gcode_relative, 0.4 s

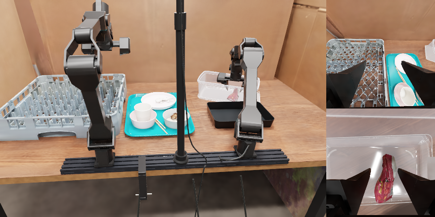R 499 -393 50, 29 -16 -94, -46 -89 1, 64. L 358 245 302, 77 -2 -64, -2 -100 0, 86. Camera -611 104 556, 87 -8 -48, -9 -100 0

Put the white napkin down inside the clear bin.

T1 G91 G1 X-19.1 Y25.9 Z87.6 A0.0 B0.0 C0.0 S64.2
T2 G91 G1 X0.0 Y0.0 Z0.0 A0.0 B0.0 C0.0 S86.0
